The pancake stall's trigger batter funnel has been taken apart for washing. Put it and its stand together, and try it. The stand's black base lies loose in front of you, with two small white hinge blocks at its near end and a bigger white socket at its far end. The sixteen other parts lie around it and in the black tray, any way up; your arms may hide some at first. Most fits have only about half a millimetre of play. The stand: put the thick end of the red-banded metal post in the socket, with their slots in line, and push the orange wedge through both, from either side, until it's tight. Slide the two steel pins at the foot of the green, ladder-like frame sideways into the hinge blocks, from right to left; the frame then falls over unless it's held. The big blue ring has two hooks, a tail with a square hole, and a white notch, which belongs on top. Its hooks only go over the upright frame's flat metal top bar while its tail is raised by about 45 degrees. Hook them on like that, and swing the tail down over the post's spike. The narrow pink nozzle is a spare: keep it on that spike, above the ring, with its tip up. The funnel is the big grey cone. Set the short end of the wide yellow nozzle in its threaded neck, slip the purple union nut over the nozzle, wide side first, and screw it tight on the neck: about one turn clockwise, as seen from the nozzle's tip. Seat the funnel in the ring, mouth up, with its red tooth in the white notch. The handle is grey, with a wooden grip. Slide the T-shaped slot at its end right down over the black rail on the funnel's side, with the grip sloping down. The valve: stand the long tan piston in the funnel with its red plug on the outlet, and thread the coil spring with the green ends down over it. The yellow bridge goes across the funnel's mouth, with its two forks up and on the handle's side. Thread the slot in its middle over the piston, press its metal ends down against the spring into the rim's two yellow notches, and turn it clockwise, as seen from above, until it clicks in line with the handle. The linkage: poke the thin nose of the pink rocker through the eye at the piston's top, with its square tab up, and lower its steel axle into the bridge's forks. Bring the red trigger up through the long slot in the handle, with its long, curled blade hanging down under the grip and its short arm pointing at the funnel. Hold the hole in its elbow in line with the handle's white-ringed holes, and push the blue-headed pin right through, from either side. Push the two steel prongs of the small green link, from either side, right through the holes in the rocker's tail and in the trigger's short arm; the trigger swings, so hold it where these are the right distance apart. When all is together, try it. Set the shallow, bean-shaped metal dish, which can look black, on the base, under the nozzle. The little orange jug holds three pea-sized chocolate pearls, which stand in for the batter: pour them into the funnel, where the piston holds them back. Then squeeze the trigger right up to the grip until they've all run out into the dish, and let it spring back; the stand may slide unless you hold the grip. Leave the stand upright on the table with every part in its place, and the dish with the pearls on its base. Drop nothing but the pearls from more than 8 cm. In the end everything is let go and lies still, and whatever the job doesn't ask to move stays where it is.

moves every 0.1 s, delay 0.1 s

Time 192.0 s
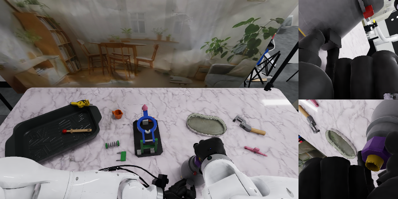C548 R550641304507600499473501404040e614578249 L539671293545550574585500448015e423600272

R497502498500519501490 L498502500
R497501499499520501490 L498502500
R501502496499524501490e415609401 L499502499
R511505493498531501490e396592404 L499502499
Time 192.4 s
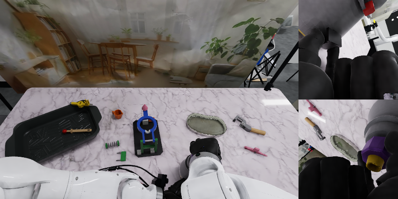C548 R544640305507600501458503409039e598600237 L539671294545549574586500448015e423600272

R519507490496534501490e392564421 L499502498
R516507491496521501490e437526459 L499503497
R505505496499506501504 L500501498
R503501500
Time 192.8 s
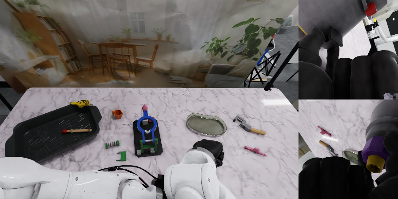C548 R548642303505600497434501425039e573620217 L538672293545550574585500448014e423600272

hold
hold
hold
R502501499499501500523
R504501497499501500523
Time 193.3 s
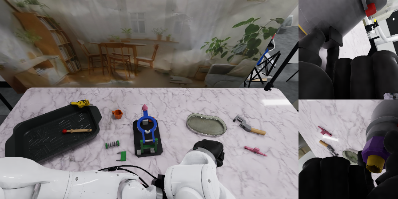C548 R549642303505600497434501425043e572620216 L538672293545550574585500448014e423600272

R505500495500500500511e487501482
R506500494e483501476
R503502495499493501500
R502501500500485501500
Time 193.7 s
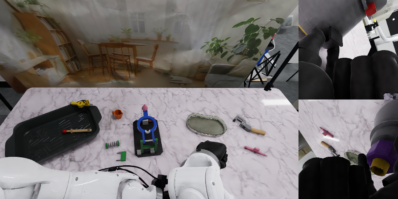C548 R551642302505600496437500422054e572619210 L538672293545550574585500448014e423601272

R503499503501482500500e523489483
R504498503500482500500e521488484
R503499502500482501500
R504498503501482500500
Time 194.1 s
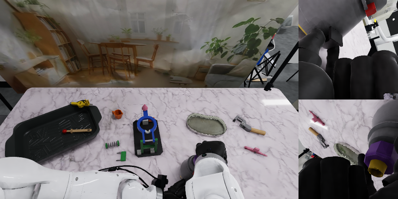C548 R551642303505600498460500408054e581614205 L538672293545550574585500448014e423601272

R503499503500482500500
R503499503500482500500
R503498503501482500500
R503499503500483500500
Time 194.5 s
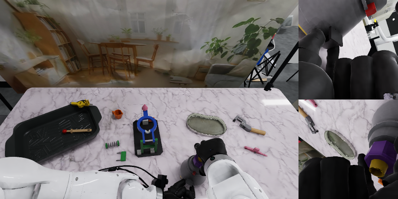C548 R551642305504600500487500401054e593606203 L538672293545550574585500448014e423601272

R502499503500483500500
R502499504501482500500e529475505
R503501503500482499500e528474507
R503501504499482499500
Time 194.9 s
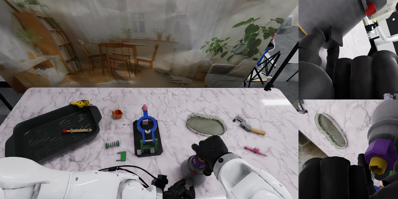C548 R551642306504600501513501401054e604597204 L538672293545550574585500448014e423601272

R501501504499482500500
R502501504500483500500
R502501503500483500500
R501501503500482500500
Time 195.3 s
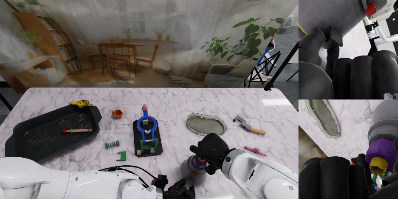C548 R551642307502600502539501408054e611589208 L538672293545550574585500448014e422601272

R501501503499482500500
R501501504499483500500
R501500505500483500500
R500501504500482500500e510486519
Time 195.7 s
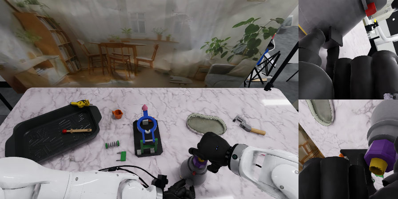C548 R550642309501600502562501422054e616583214 L538672293545550574585500448014e422601272

R499501503500482500500e508488520
R499502503499482499500
R498502502499482500500
R498500503499482500500
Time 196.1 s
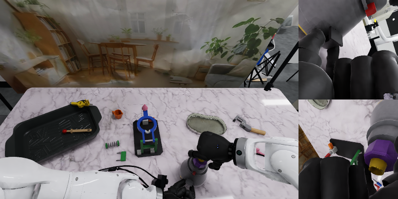C548 R549642309501600502581501442054e618581221 L538672293545550574585500448014e422601272

R499501503499482500500
R498500503500483500500
R496501502499483501500e500497524
R495500502499482501500e500496527
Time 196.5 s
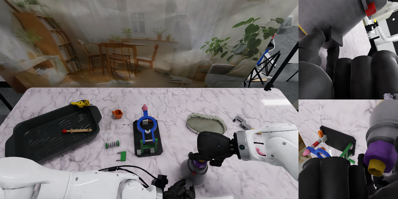C548 R547642310500600502594501465054e617582229 L538672293545550574585500448014e422601272

R499501502499482499500
R497501502499482500500
R495500502499482501500
R495500501499482500500e495495528
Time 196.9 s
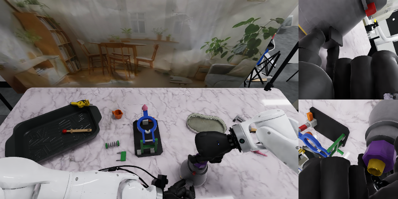C548 R547642310500600501600500492054e616581239 L538672293545550574585500448014e422601272

R496500501499482500500e495492528
R496500501499482500500
R497500499499490500490
R498500496500498500490
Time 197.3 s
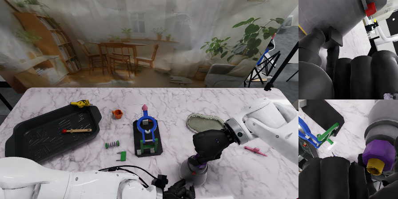C548 R546642310501600500599499514052e614580248 L538672293545550574585500448014e422601272

R500500494500500500478
R500500494500499501483e505490499
R500499497500500500492e504490501
R500500497500500499492
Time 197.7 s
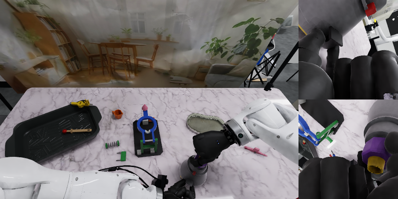C548 R546642309500600500599500513040e615578248 L539672293545550574585500448014e422601272

R499500498500499500492
hold
hold
hold
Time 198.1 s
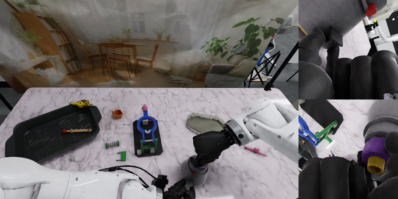C548 R546642308501600501599499514040e616577247 L539672293545550574585500448014e422601272

hold
R500501499499508501490
R502501499499516501490
R503501498500518501490
R503501498500517500490
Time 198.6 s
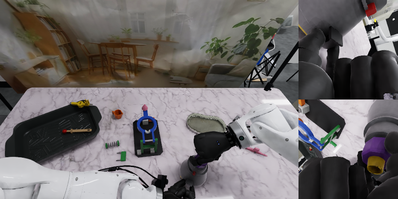C548 R546642309499600500600501495040e617575242 L538672293545550574585500448014e422601272

R503501498500518500490
R503501498500518500490e509482484
R503501497500518500490e509480486
R503501497499517500490
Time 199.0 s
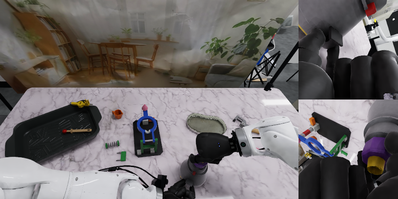C548 R547642308497600500595502469040e621570235 L538672293545550574585500448014e422601272

R502501497499517501490
R502501497500518501490
R502501496500518500490
R502500496499518500490
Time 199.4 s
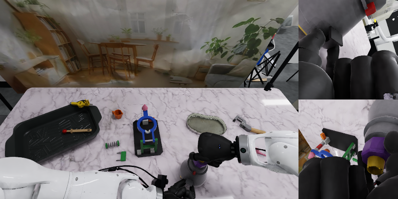C548 R548642308496600500583504445039e623564231 L538672293545550574585500448014e422601272

R502501496499518500490
R501501496500518500490
R501500496500518501490
R501501496499518501490
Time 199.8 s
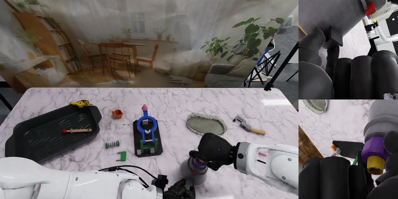C548 R549642307495600501565504424038e624560229 L539672293545550574585500448014e422601272

R501501496499517500504
R500500500500500500500
R500500500500500500500
R503500502500505500500
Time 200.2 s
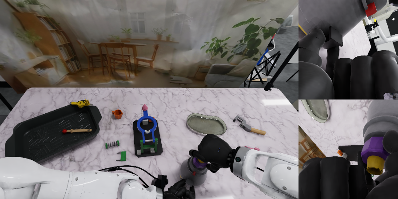C548 R549642307494600501557504418038e624559228 L539672293545550574585500448014e422601272

hold
hold
hold
R500501499499507500500
R500502498499515500500
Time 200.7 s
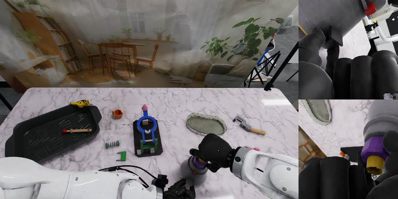C548 R549642307494600501551504414038e624559228 L539672293545550574585500448014e422601272

R500502498499518501500
R500502497498518502500
R500500500500500500500
R500500500500500500500
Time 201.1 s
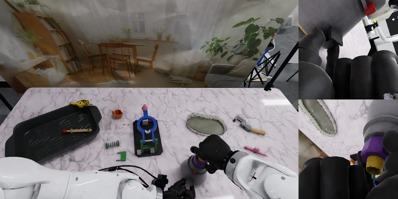C548 R549643307493600502536504407038e624561228 L538672293545550574585500448014e423601272

R502500501500504500500
R500500500
hold
hold
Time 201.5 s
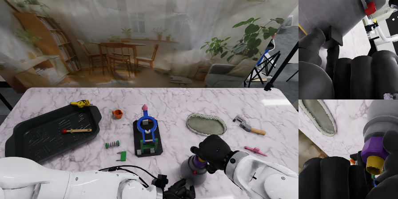C548 R550643307493600502533504406038e624562228 L539672293545550574585500448014e423601272

R500500500500503500500
R501500500500506500500
R500500499500507500500
R500500499500506500500
R500501500500506500500
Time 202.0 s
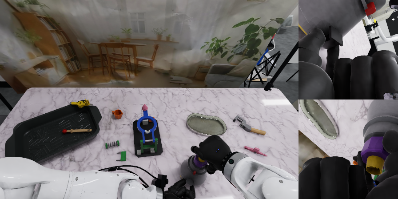C548 R550643306493600502525504403038e623563228 L539672293545550574585500448014e423601272

R500501500500506500500
R500500500499504500500
hold
hold
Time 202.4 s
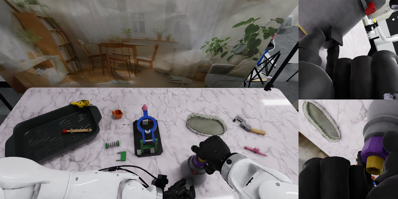C548 R550643306493600502519503402038e623565228 L539672293545550574585500448014e423601272

hold
hold
R500500499500506500500
R501500499500512500500
R500501499501514500500
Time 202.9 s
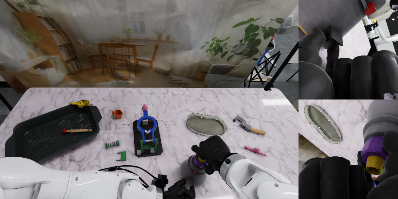C548 R550643306493600502511503401038e622568229 L539672293545550574585500448014e423601272

R500501499501514500500
R500501498500514501500
R500501498500514501500
R500500499500514500500
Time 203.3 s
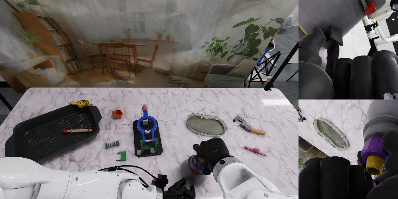C548 R550643305494600504490504401038e619577230 L539672293545550574585500448014e423601272

R499500499500514500500
R499501499500514500500
R499501499500514500500
R499501499500514500500e481532495
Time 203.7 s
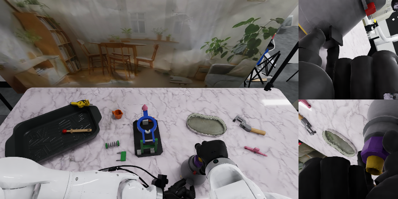C548 R550643305495600505470503405038e614587231 L539672293545550574585500448014e422600272

R499501500500514500500e478535491
R500501500500515501500
R500501500500515501500
R500501500501514500500e471532489
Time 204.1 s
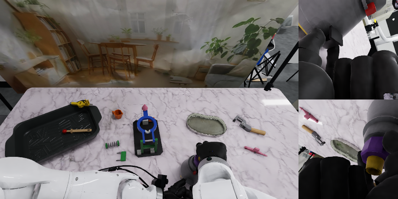C548 R549643304496600505450503413038e605599229 L538672293545550574585500448014e422600272

R500501500501514500500e465534483
R500501500500509500500
hold
hold
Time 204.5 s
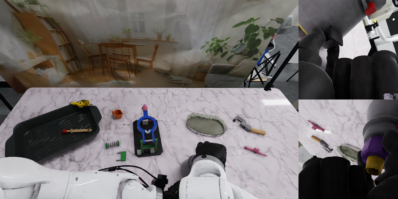C548 R549643304497600506440503420038e597608226 L538672293545550574585500448014e422601272

hold
hold
hold
R503500499500500500524
R504500498500500500524
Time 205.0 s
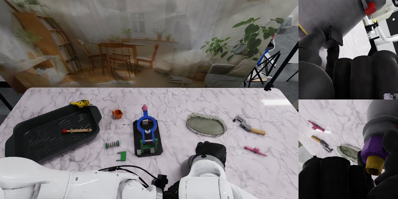C548 R549643304497600506440503420042e597608225 L538672293545550574585500448014e422601272

R506500496501500500512e497502482
R506501494e495503477
R504502495499492501500
R501500500499484500500
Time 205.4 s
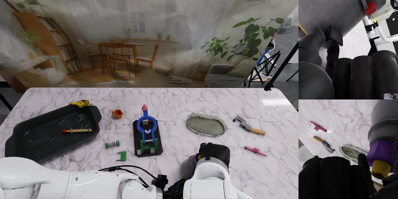C548 R551644302496600506444503417054e599606220 L538672293545550574585500448014e422601272

R503497504500482499500e525476492
R502497503500482499500e521476489
R503498502501482499500
R502498503501482499500
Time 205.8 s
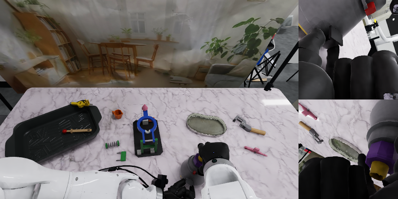C548 R552644304496600505468504405054e609595219 L538672293545550574585500448014e422601272

R501498502500482499500
R501498503500481499500
R501498503500481499500
R502499503500482498500
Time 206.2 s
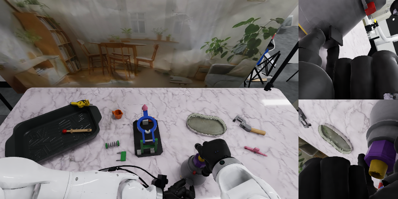C548 R552643306495600504495504400054e617582219 L538672293545550574585500448014e422601272

R502500503500482498500
R501500503500482499500
R501500503500482499500
R501501503500482499500
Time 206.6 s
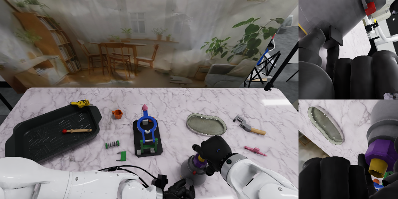C548 R551643307495600503522504402054e622571222 L538672293545550574585500448014e422601272

R501501503500482499500
R501500503500482498500
R501499504500482498500
R500499504500482499500
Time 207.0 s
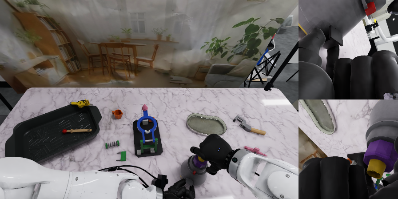C548 R551643308496600501547503412054e623565224 L538672293545550574585500448014e422601272

R500500504501483499500
R500500504501483499500
R499499504500482500500
R498499504500482500500
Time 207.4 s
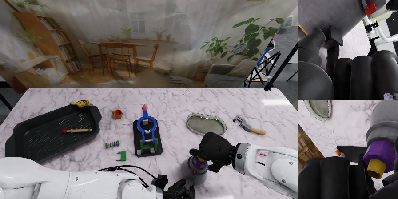C548 R550643309497600501570503428054e623566225 L538672293545550574585500448014e422601272

R498500504501483499500
R497500503500483500500
R496499502500482500500
R497499503501482500500
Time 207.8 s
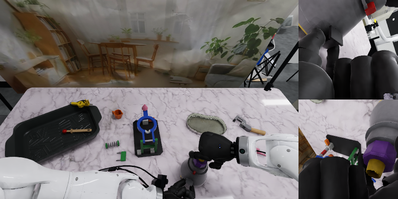C548 R550643310498600501586502449054e621573228 L538672293545550574585500448014e422601272

R496499503500483500500
R496500503500483500500
R495499502500482500500e495506521
R496499501500482500500e495503523
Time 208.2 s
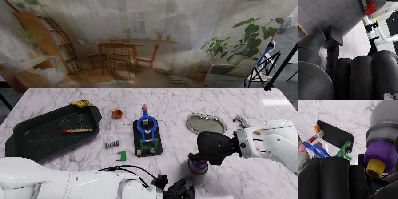C548 R548643310498600501596502474054e618578234 L538672293545550574585500448014e422601272

R496499501500482500500
R495500501500482500500
R495500501500482500500
R496499500500482500500
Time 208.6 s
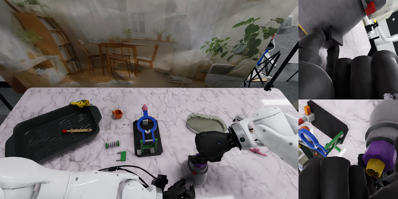C548 R547643311499600502600501501054e616580243 L538672293545550574585500448014e422601272

R496499500500482500500e493494526
R495499500500482500500e493491527
R498500497500489499490
R500500495500497500490
